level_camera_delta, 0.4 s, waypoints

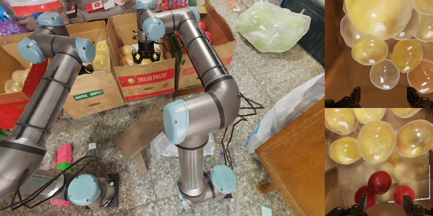R -94 657 658, -6 99 -15, 100 7 6, 64. L -395 639 528, 0 99 -14, 97 3 22, 80. Camera 795, -1 85 52, 100 2 0

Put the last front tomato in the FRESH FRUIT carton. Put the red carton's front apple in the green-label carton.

R500461491504499500501 L503468505503500499499
